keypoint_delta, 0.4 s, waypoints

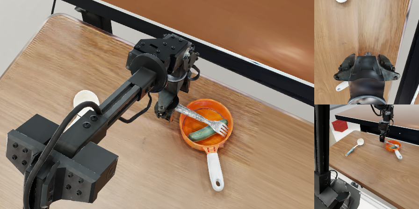R 28 745 404, 1 100 2, 43 -2 90, 52. Camera 804, 0 88 47, 100 0 0

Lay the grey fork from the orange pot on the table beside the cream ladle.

R500510504500499499499500499
